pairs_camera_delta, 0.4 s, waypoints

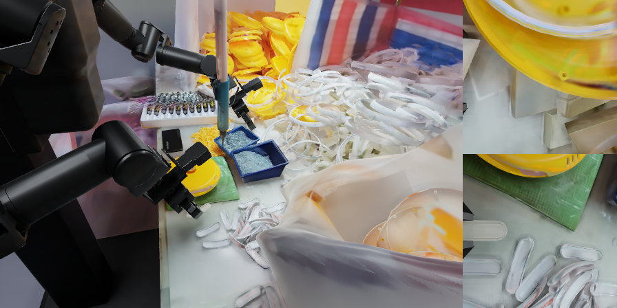R -99 152 737, 36 57 74, 59 47 -65, 19. L 82 -132 1186, 49 62 61, 23 58 -78, 58. Camera 613, -1 -81 -59

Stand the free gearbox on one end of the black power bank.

R: position x=+0 y=+0 z=+0 rotation rx=+0.0 ry=+0.1 rz=-0.1 grip=-10 | L: position x=-20 y=-30 z=-29 rotation rx=-0.1 ry=+0.0 rz=+0.1 grip=-15
